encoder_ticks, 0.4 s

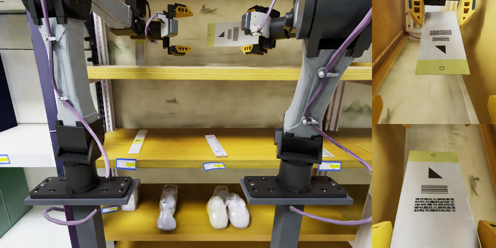R joints -19 55 47 3 -62 -88, 303 -180 366, 73 68 -3, 8 -4 100, 74. L joints -13 88 72 12 73 89, 344 -8 376, 8 -100 -2, -10 1 -99, 93. Camera -413 2 293, 96 0 -29, 0 -100 0
1831,2670,2588,2086,1340,1042,74,1906,3051,2869,2180,2874,3058,93

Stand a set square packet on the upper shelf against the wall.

1869,2701,2617,2106,1351,1028,69,1906,3051,2869,2180,2874,3058,93
